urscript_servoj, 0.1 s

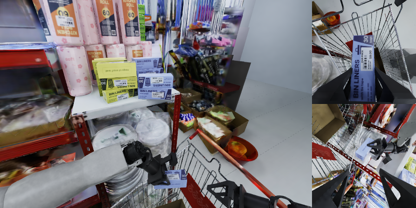R joints -59 -88 90 140 48 -2 8, 396 -143 -247, 56 72 -42, -8 55 83, 78. L joints 58 50 -73 -113 34 44 42, 487 13 -308, 4 -61 -79, -100 -2 -3, 44. Torso joints -363. Base. Camera 148 61 223, 89 0 -45, -1 -100 0
servoj([-1.0273, -1.5277, 1.5716, 2.4425, 0.8435, -0.0285, 0.1325]) # right
rq_move(35) # right
servoj([1.0107, 0.8798, -1.2796, -1.9806, 0.5995, 0.7606, 0.7244]) # left
rq_move(130) # left
set_torso([-0.363])
set_base([0.000, 0.000, 0.0000])

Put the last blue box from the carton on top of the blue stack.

rq_move(33) # right
servoj([1.0894, 0.8925, -1.2608, -1.9874, 0.6127, 0.7654, 0.8265]) # left
rq_move(170) # left
set_base([0.000, 0.000, -0.0001])
